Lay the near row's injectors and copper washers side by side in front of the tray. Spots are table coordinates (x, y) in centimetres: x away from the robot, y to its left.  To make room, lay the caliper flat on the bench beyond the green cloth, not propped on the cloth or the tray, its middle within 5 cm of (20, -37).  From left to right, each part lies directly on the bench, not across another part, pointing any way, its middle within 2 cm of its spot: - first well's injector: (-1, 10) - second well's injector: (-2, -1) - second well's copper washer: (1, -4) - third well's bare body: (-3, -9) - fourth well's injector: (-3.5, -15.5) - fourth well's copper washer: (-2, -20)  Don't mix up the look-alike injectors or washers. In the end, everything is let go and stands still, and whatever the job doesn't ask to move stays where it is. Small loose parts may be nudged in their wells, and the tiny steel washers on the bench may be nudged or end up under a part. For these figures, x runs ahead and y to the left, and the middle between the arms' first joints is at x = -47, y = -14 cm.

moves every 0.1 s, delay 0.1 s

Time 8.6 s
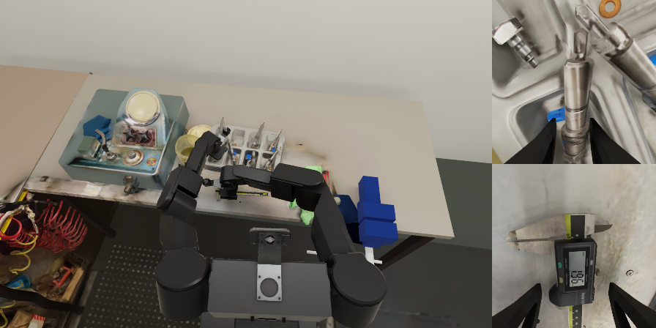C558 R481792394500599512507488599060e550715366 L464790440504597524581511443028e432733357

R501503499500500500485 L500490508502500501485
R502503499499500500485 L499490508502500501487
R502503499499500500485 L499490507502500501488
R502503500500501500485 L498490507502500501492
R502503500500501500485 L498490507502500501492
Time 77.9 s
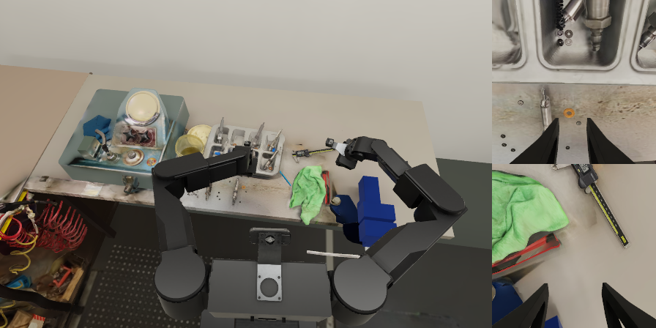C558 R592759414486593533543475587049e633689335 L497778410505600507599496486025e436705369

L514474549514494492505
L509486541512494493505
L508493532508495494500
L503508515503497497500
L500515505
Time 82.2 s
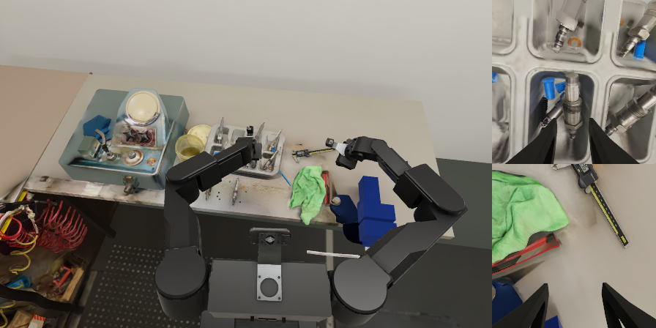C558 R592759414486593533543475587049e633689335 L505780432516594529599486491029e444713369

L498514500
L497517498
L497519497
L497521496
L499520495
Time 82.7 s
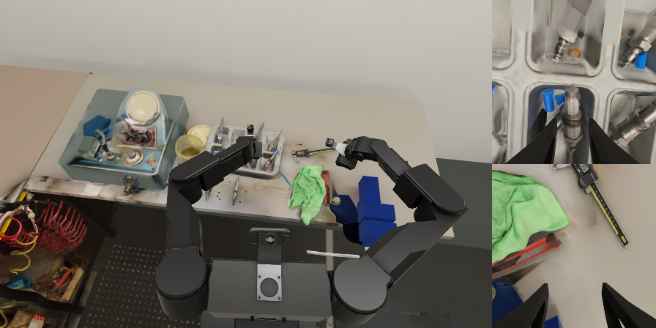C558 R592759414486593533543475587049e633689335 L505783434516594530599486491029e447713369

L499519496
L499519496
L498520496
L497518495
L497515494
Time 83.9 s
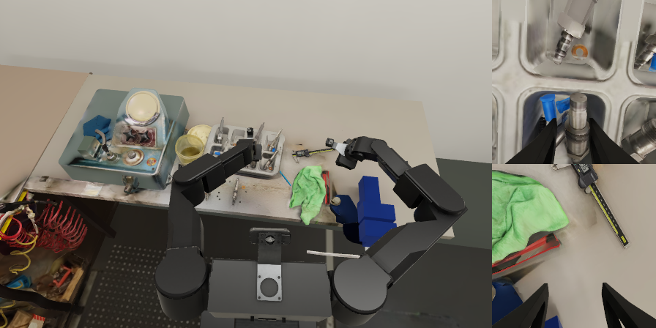C558 R592759414486593533543475587049e633689335 L505788434515594529599486492029e449716369

L501503498
L501503498
L501503498
L501503497
L501503497
L501502497
L501502497
L501502498
L501503497
L501502498
L501503497
L501502498
L501502497
L501502498
L501502498
L501503498
L501502498500499500492
L501503497500499500492
L502503497500500500485
L502503496499501500487
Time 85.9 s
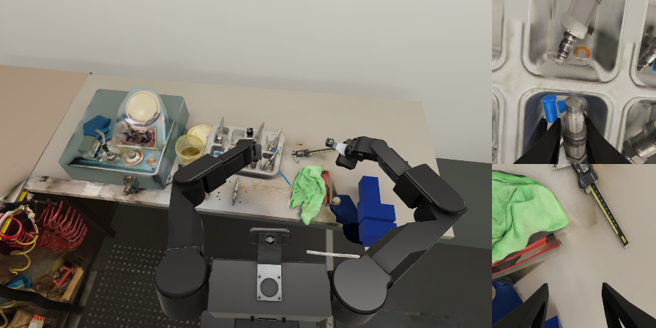C558 R592759414486593533543475587049e633689335 L505788435515594530599486494018e449716369

L502504496499501500489
L502503496499501500493
L502503496499501500493
L502495500499501499493
L502486504
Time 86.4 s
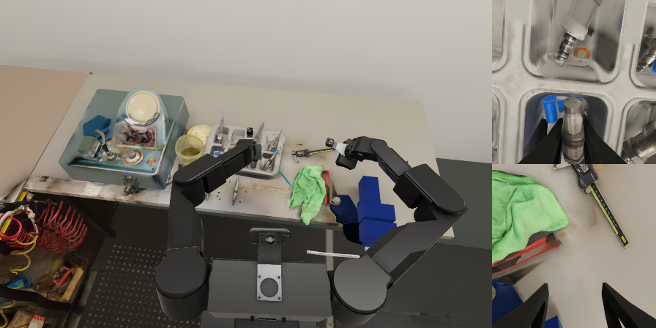C558 R592759414486593533543475587049e633689335 L505788435515594530599486493018e449716369

L501476508
L501466513
L501455514
L500446515
L502442515505501500490
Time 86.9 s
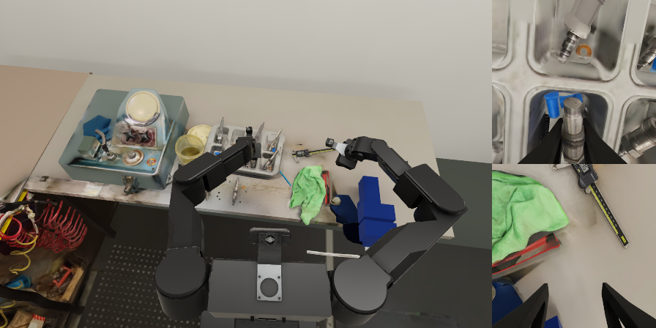C558 R592759414486593533543475587049e633689335 L504786434515596525599486495018e449715369

L504439515506502500490
L501446517507502499490
L499454519507501499490e493478504
L498459519507500500490
L498461520507500499490
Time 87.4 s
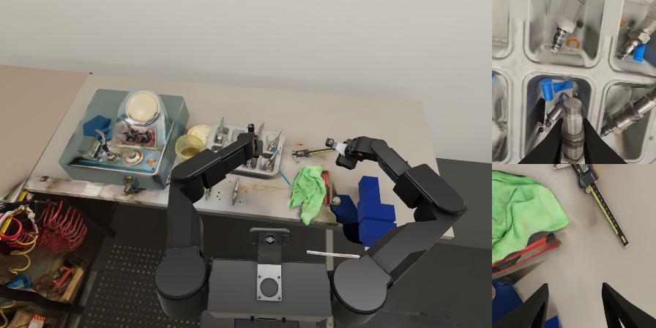C558 R592759414486593533543475587049e633689335 L505779433514596523599487494018e448711370

L500464517506501499490
L499464517506500499490
L499464518507500499490
L499464518507500499490
L499464517506500499490
L499464517506500499490
L499465517506500499490
L499464517506500499490
L499464517506500499490
L499465517506500499490
L499464517506500499490
L499464517506500499490
L499464517506500499490
L499464517506500499490
L499465517506500499490
L498466517506500500490
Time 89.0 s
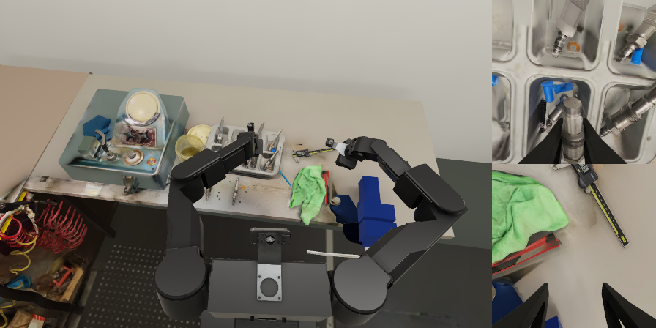C558 R592759414486593533543475587049e633689335 L506778434515596524599487494018e448711370

L498474513505500500490
L499483508503500500490
L499484507
L499484508503500500490
L499484508503500500490
L500485495501501501490
L500485483498502502490
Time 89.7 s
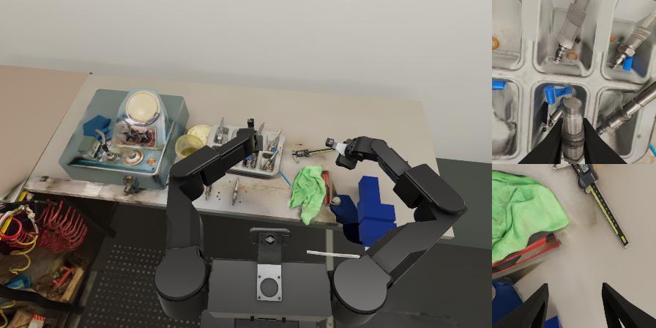C558 R592759414486593533543475587049e633689335 L506774435514596526599487494018e447709370

L503486473496504503490
L504488470496504504490
L506487468496505503490
L504485482499504502490
L502486483499504502490
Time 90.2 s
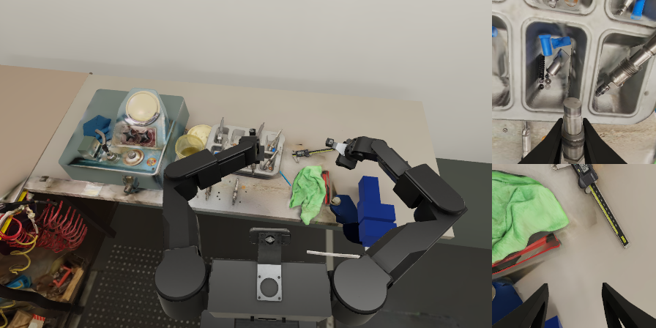C558 R592759414486593533543475587049e633689335 L506774418510599514599491492018e443708370

L500486477497502503490e494492500
L502487469496503504490e494492500
L504488480499504503490
L504493478498505502490
L500495474497503503490
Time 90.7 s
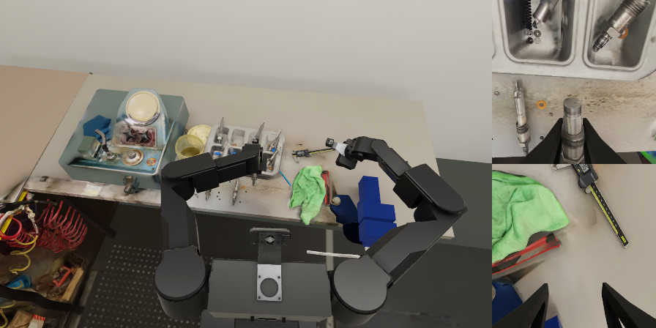C558 R592759414486593533543475587049e633689335 L507774405506600505599495490018e442708369

L500498467495504504490
L501498477497503503490
L502510488499503501490
L501522494499502501490e504507499
L499531490497500502490e505514498
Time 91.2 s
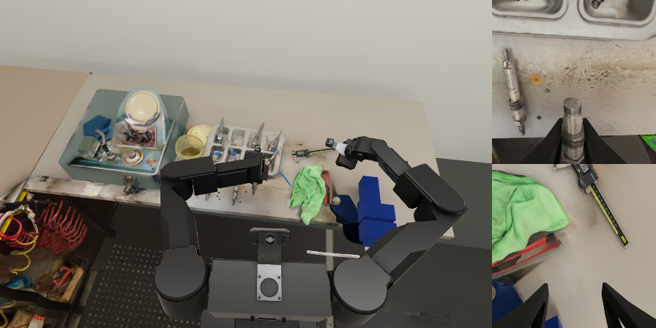C558 R592759414486593533543475587049e633689335 L507776396503600502599498486018e441709369

L496529489496500502490
L500530491497500501490
L500534488496500501490
L500534487496499501490
L500530488496499501490
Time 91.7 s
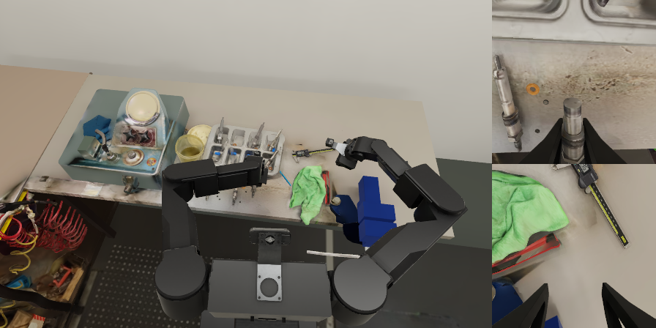C558 R592759414486593533543475587049e633689335 L506782396501600502599499486018e442711369

L501524488496500501490
L501523489497500501490
L501524488497500501490
L500524486496500501490
L500525486496500501490
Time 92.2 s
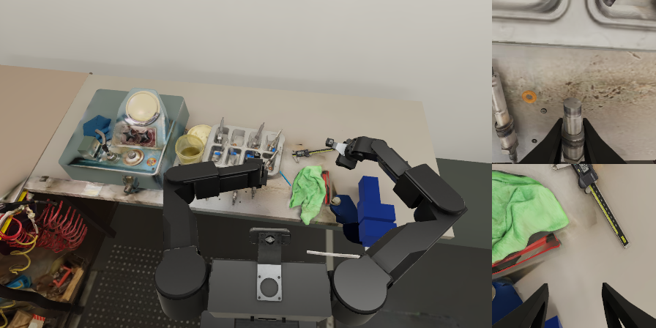C558 R592759414486593533543475587049e633689335 L506785396501600502599500487018e443713368

L501525488496500500490
L500524488496500501490
L500521487496500501490
L501518487497500501490
L501517488497500501490
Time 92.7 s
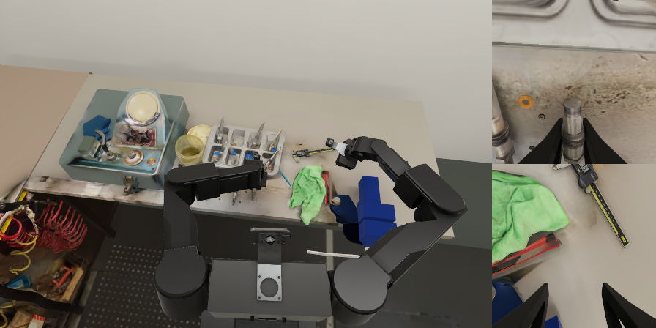C558 R592759414486593533543475587049e633689335 L506788396501600502599499487018e443715368

L501517487496501500490
L502517487496501500490
L500517487496500501490
L500518487496499501490
L500517487497500501490
L500518487496500501490
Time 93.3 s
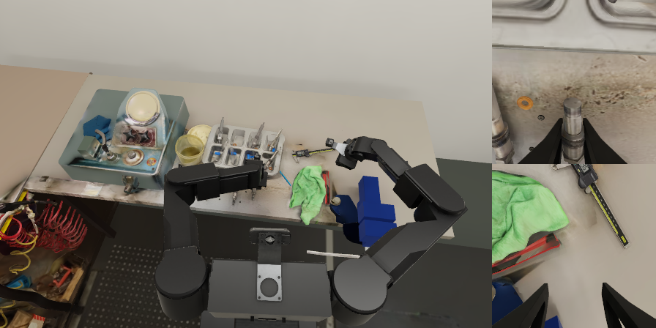C558 R592759414486593533543475587049e633689335 L506788396501600502599499486018e443715368

L501517487496500501490
L501517487496500501490
L501517487496500500490
L501517488497500500490
L500518487496500501490
L500518487496500501490
L500518487496500501490
L500517487496500501490
L500517487496500501490
L500517487497500500490
L501517488497500500490
L500517486496500501490
L500517486496500501490
L500517487496500501490
L500517487496500501490
L501517487496500500490
L501520484496500500490
L500525480494500501490
L500527477493500501490
L500526478494500501490
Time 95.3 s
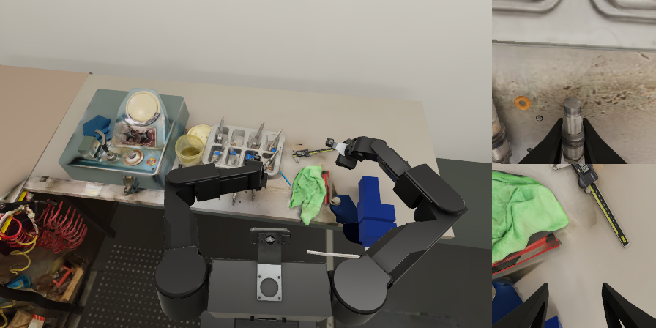C558 R592759414486593533543475587049e633689335 L506790395501600501599499486018e443716368

L501520484496500500490
L501514488496500500490
L500510491497500501490
L500507495499500501490
L501507495
L501507495
L501507495
L501507495
L501507495
L501507495
L501507495
L500507495
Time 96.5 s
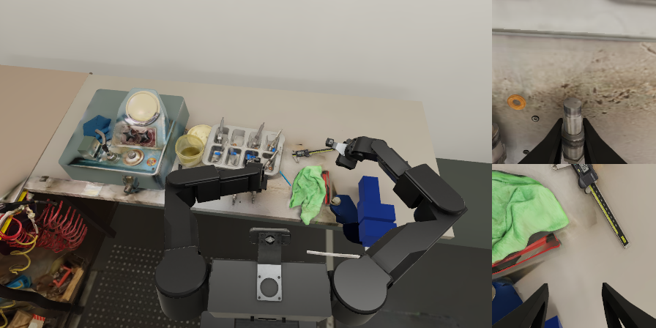C558 R592759414486593533543475587049e633689335 L506791394501600500599499486018e443717367

L499507495
L499507495
L499506495
L499504497
hold
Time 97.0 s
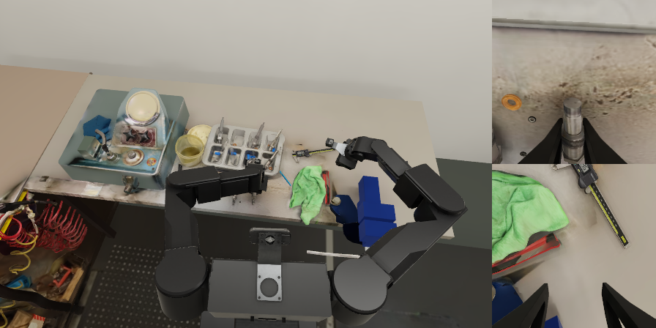C558 R592759414486593533543475587049e633689335 L506792393500600499599500486018e444718367

hold
hold
L500500500499500500514
L500500500499500500514
L500500500500500500512
hold
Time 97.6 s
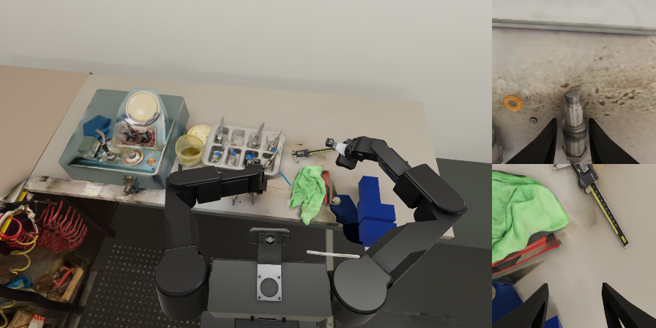C558 R592759414486593533543475587049e633689335 L506792393500600499599500487030e444718367

hold
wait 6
L501491503
L501481507
L502462516
L502444525
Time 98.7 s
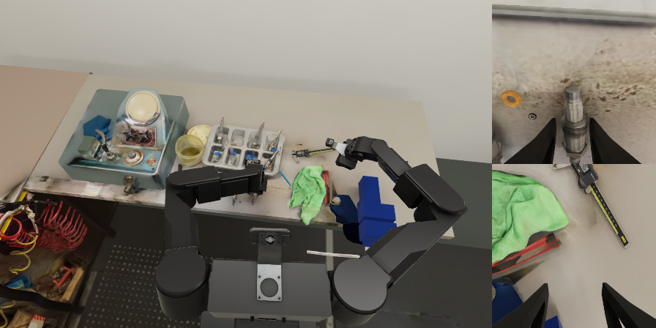C558 R592759414486593533543475587049e633689335 L506792391499600493599500487030e444716368

L506429538508504498500
L507440538510504497500
L507445532509505497500
L512458534509511495500
L515458549514515493500
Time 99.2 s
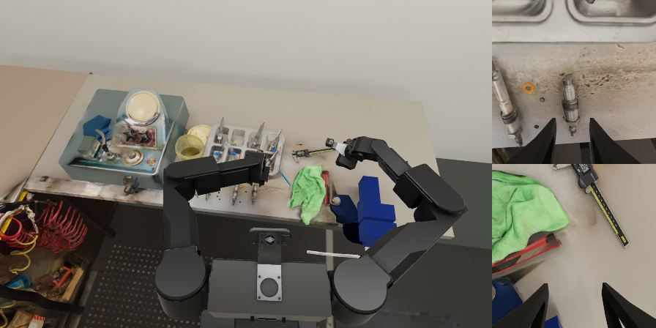C558 R592759414486593533543475587049e633689335 L510778397504600496596495474030e444709370

L513464554515513493500
L511468556515512493500
L512468556514512493500
L512468556514512493500
L511471555514512494500
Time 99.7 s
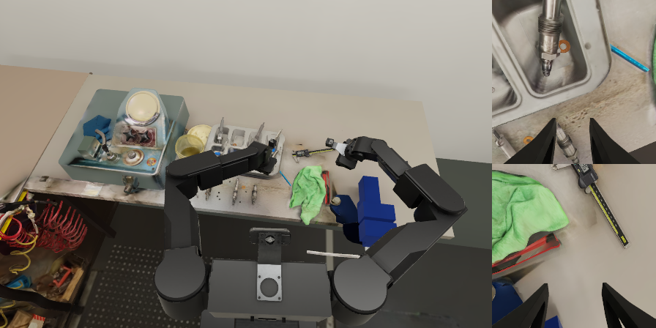C558 R592759414486593533543475587049e633689335 L520777412520598506583487445030e447707371

L507473552513509495500
L502474543511504497500
L497480532508500499500
L497484525506499499500
L499488520505499500500
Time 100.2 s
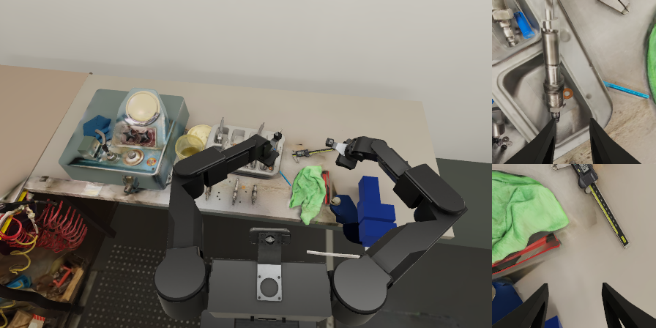C558 R592759414486593533543475587049e633689335 L523778422527596512575487435030e451707371

L499491516505499500500
L499493513504500500500
L497493511
L497496510
L498496508
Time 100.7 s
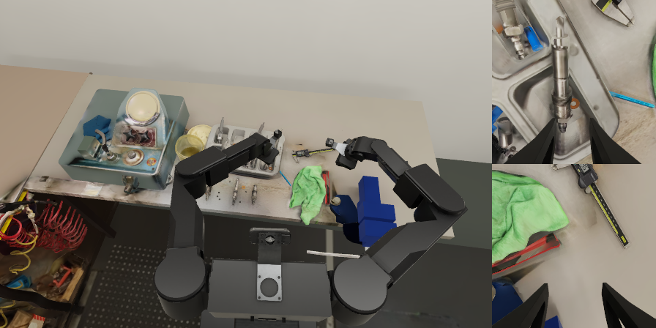C558 R592759414486593533543475587049e633689335 L523778425528595515575488435030e453707371

L498499507
L498501506
L497502505
L498501504
L498501502
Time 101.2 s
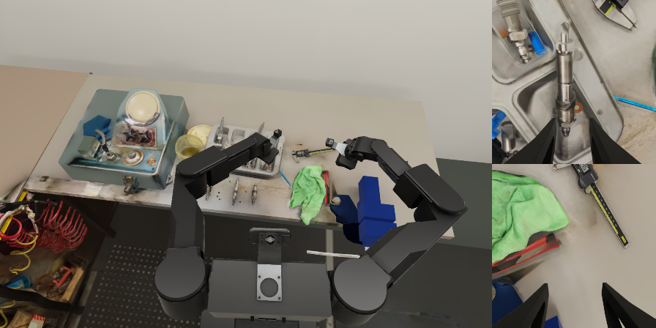C558 R592759414486593533543475587049e633689335 L523779426528595516575489435030e453707371

L498500502
L498500502
L498500502
L498500502
L498500502
L498500502
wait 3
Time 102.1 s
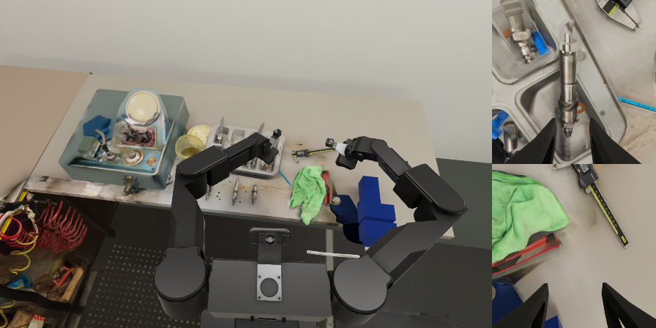C558 R592759414486593533543475587049e633689335 L523779427527595516575490435030e454708371

hold
L500504501
L500509502
L500514501
L500518500
L499516497
L499514498
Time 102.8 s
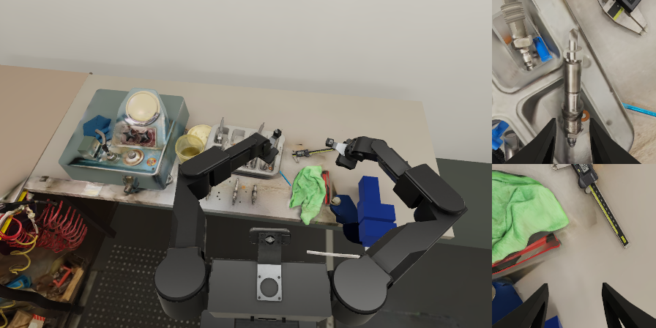C558 R592759414486593533543475587049e633689335 L523782429527595517575490435030e456709371

L499512500
L500513499
L500514498
L500514498
L500513499
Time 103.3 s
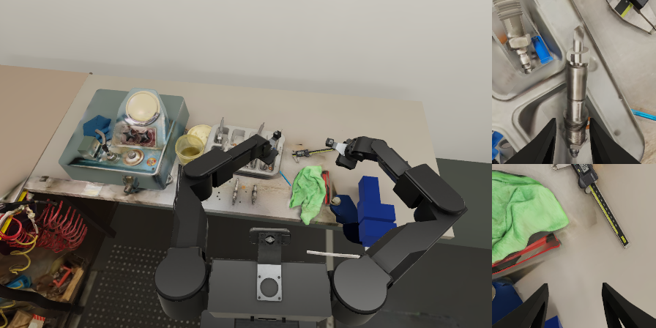C558 R592759414486593533543475587049e633689335 L523785430527595517575490435030e458710371

L500512498
L499510497
L500508496
L500506496
L500506496
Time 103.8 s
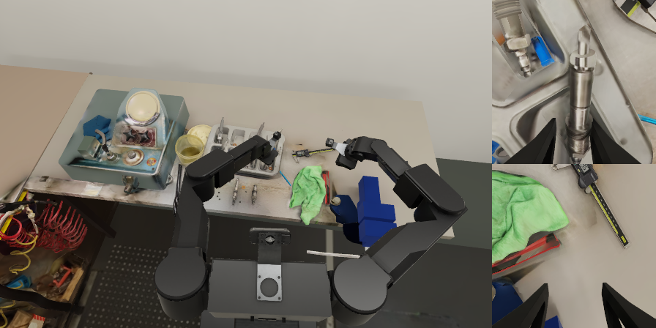C558 R592759414486593533543475587049e633689335 L523787430527595517575490435030e460711371

L500506497
L500506496
L500506496
L500506496
L500506496
L500506496
L500506496
L500506496
L500506496
L499506496
L500505497
L500503498
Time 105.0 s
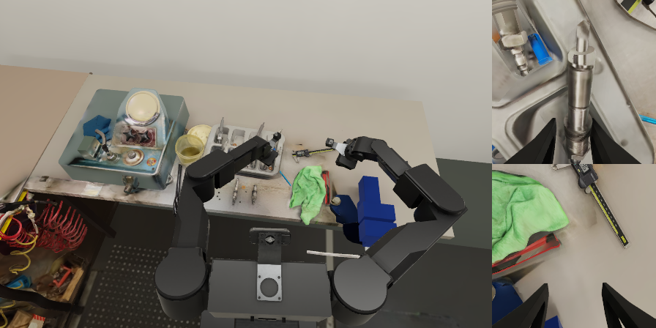C558 R592759414486593533543475587049e633689335 L524788430527595517575490435030e460712371

hold
hold
L500501499500500500492
L499501499500500500492
L500501499500501500485
L499501499499500500487
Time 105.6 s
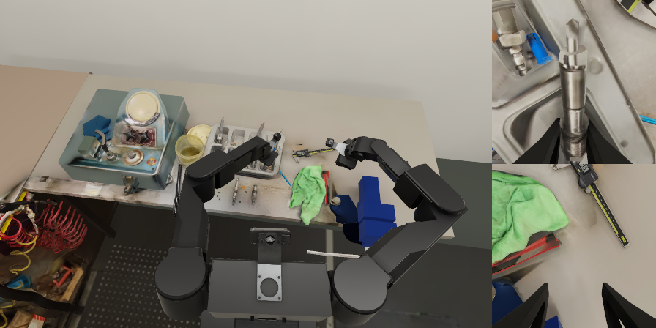C558 R592759414486593533543475587049e633689335 L524788430527595517575490435021e460712371

L498501500499500500488
L498501500500500500492
L498501501500499500492
L498493504500499500492
L498485507
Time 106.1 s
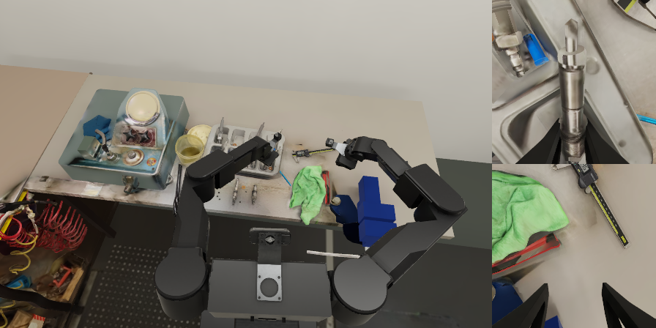C558 R592759414486593533543475587049e633689335 L524788429528595516574490434020e460712371

L498475512
L498464517
L498454518
L499446518
L501441518504500499490
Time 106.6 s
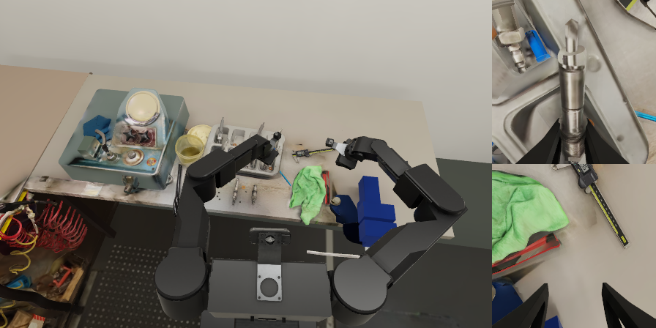C558 R592759414486593533543475587049e633689335 L523786429525596512576488436020e460711371

L501438517506501498490
L503443518507501498490
L504449520507501497490
L505455520506501497490e496480503
L504456520506500497490e496481503
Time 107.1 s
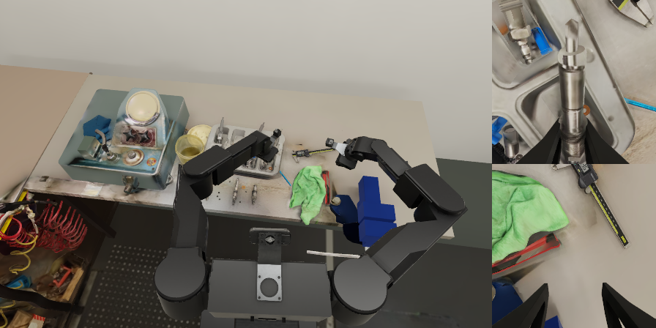C558 R592759414486593533543475587049e633689335 L523781428525596510575487435020e458708372

L503459521507499498490
L501464518506500498490
L502464518506500498490
L502464518506500498490
L502464518506500498490
L501464518506500498490
L501464518506500498490
L502464518506500498490
L502464518506500498490
L502464518506500499490
L501464518506500499490
L501464518506500498490
L500464518506500498490
L501464518506500499490
L501464518506500499490
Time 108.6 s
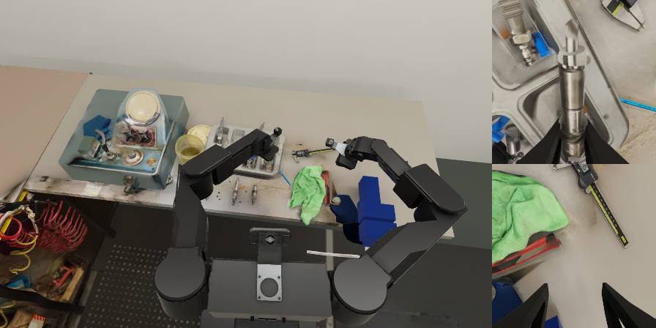C558 R592759414486593533543475587049e633689335 L523779429525596510575487435019e458708372

L501464518506500498490
L501464518506499498490
L501464518506500499490
L502464517506500498490
L502464518506500498490
L502464517506500498490
L502458513505498499490
L502451509504497500490
L504452495503495501490
L505454486503492501490
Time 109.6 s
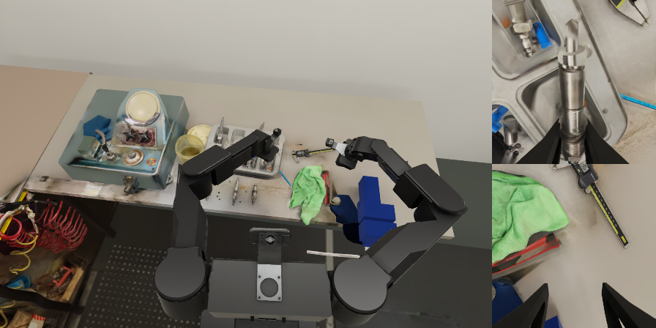C558 R592759414486593533543475587049e633689335 L522779426521597510580489441019e456708372

L508457485503496500490
L509461482501496500490
L506466478500493502490
L505469477500494502490
L505473475500494502490
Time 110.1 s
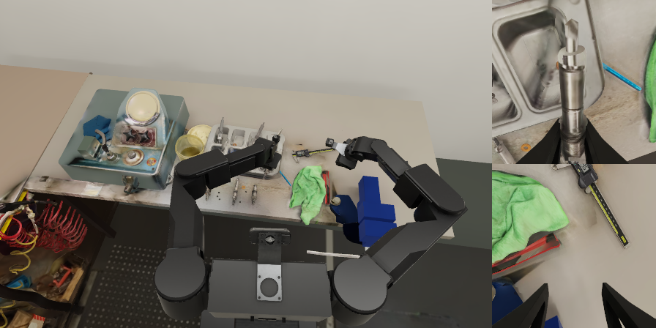C558 R592759414486593533543475587049e633689335 L522775412513599506590491456019e452708371

L504476473499493502490
L504479473498494502490
L503482471498493502490
L503485468497492503490
L506486468497495502490
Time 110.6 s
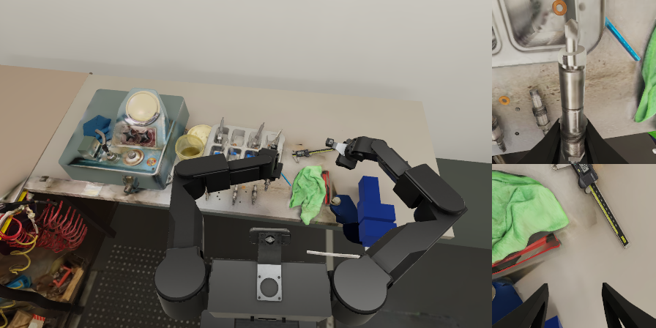C558 R592759414486593533543475587049e633689335 L520773397505600502597496475019e452708371

L507496471497496502490
L508506470496495502490e510501501
L506513470495496502490e510506500
L504521481
L504525491
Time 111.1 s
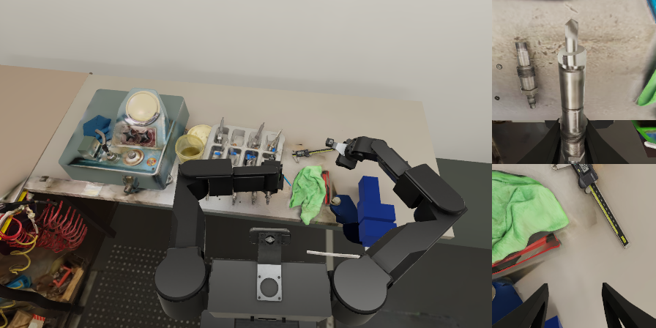C558 R592759414486593533543475587049e633689335 L521778384499600495599500487019e455710371

L502525496
L501517500
L500512503
L501510504
L501510502
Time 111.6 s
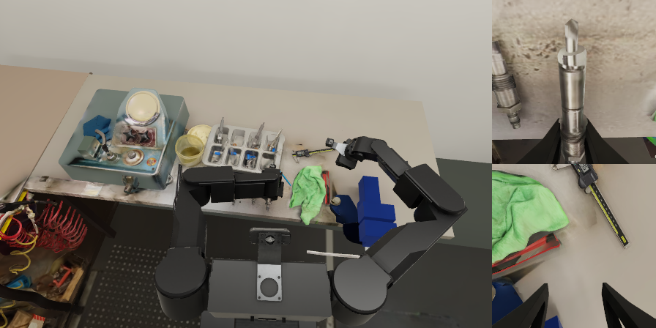C558 R592759414486593533543475587049e633689335 L521787383499600495599500486019e456717369

L502506501
L502504503
L502504505
L501504504
L501504503
